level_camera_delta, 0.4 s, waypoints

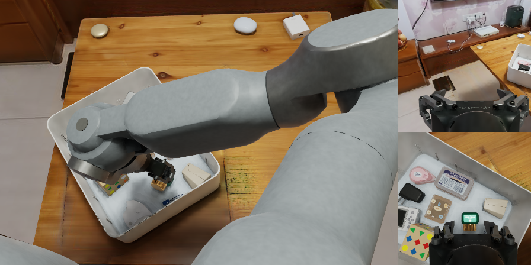R -144 801 375, 11 96 25, 90 1 -44, 61. L -655 618 343, 35 56 75, 90 1 -43, 102. Camera 863, -6 86 50, 100 7 0

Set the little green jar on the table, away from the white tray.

R506539509499501499492
